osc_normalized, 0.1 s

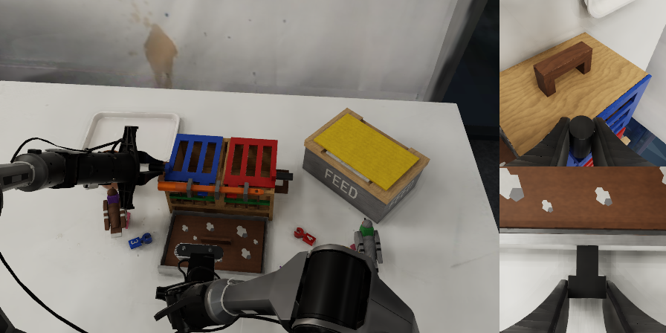R 184 40 20, 48 0 -88, 0 -100 0, 24. L 407 178 119, 58 -50 -64, 74 0 67, 16. Camera -152 -69 821, 63 5 -77, 8 -100 0

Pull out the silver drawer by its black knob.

[0.000, 0.000, 0.000, 0.000, 0.000, 0.000, -0.11, 0.011, 0.008, 0.002, -0.001, -0.001, 0.009, 0.19]
